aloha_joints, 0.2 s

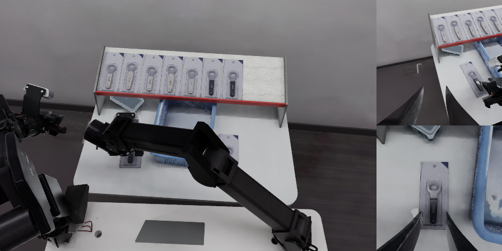R joints 68 149 125 -53 28 61, 280 171 60, 48 2 -88, 5 -100 0, 36. L joints 34 60 35 -23 38 35, 291 366 204, 75 -23 -62, -29 -96 0, 35. Camera -215 -36 943, 55 2 -83, 5 -100 1
[0.593, 1.054, 0.617, -0.393, 0.661, 0.611, 0.40, 1.190, 2.595, 2.190, -0.923, 0.480, 1.065, 0.41]

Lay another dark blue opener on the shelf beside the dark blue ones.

[0.593, 1.054, 0.617, -0.393, 0.661, 0.611, 0.41, 1.202, 2.616, 2.207, -0.930, 0.471, 1.093, 0.41]
